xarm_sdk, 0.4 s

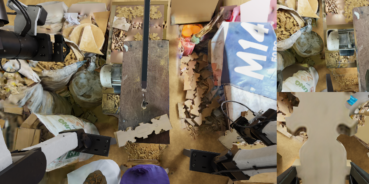R 158 -413 287, 12 -14 -98, -67 -74 3, 60. L 270 322 708, 46 3 -89, 4 -100 -1, 98. Camera 58 -2 1123, 26 11 -96, 14 -99 -7
right.set_servo_cartesian([158.3, -413.3, 286.6, 178.5, -10.8, -41.8])
right.set_gripper_position(520)
left.set_servo_cartesian([270.1, 322.5, 708.3, -179.5, -27.2, 2.3])
left.set_gripper_position(850)

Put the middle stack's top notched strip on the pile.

right.set_servo_cartesian([168.0, -388.5, 305.2, 179.7, -10.7, -31.5])
right.set_gripper_position(261)
left.set_servo_cartesian([270.1, 322.4, 708.4, -179.5, -27.2, 2.3])
